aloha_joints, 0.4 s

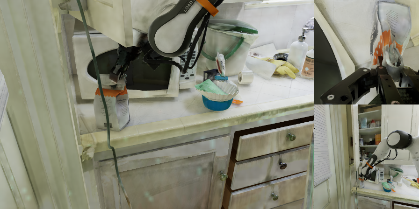R joints -2 18 6 -123 -14 169 2, 675 67 152, 45 2 -89, -23 97 -10, 16. Camera 178 677 520, 43 -75 -50, -87 -49 0
[-0.026, 0.318, 0.108, -2.153, -0.239, 2.957, 0.031, 0.18]

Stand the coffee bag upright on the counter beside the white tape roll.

[-0.050, 0.277, 0.136, -2.155, -0.212, 2.919, 0.006, 0.00]
